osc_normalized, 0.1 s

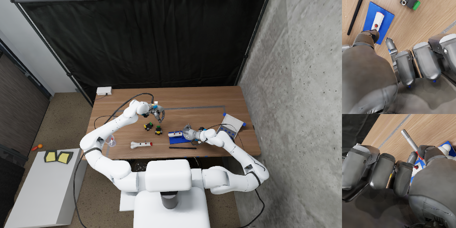R 452 -155 166, 86 -13 -49, -10 -99 9, 4, tips -55 -157 227, -54 -168 228, -30 -144 134, -9 -147 131, 10 -154 123. L 481 50 265, -35 -2 -94, 91 -25 -33, 16, tips -58 155 221, -57 179 223, -30 153 127, -9 155 123, 10 161 115. Camera -190 -2 1392, 54 -2 -84, -5 -100 -1

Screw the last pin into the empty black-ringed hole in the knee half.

[0.003, 0.100, 0.020, -0.013, -0.054, 0.044, 0.96, 0.000, 0.000, 0.000, 0.000, 0.000, 0.000, 0.000, 0.000, 0.000, 0.000, 0.000, 0.000, 0.000, 0.000, 0.000, 0.001, 0.002, 0.000, 0.000, 0.000, 0.000, 0.62, 0.000, 0.000, 0.000, 0.000, 0.000, 0.000, 0.000, 0.000, 0.000, 0.000, 0.000, 0.000, 0.000, 0.000, 0.000]
